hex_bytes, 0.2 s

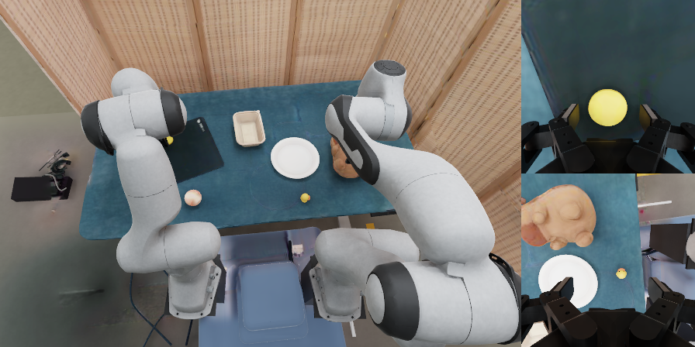R 282 779 517, -2 100 0, -4 0 -100, 85. L -407 1057 760, 0 100 -1, 16 -1 -99, 70. Camera 1086, 1 88 48, 100 -1 0

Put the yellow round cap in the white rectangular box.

8008008008008008000047FB8047FF8008008002D3
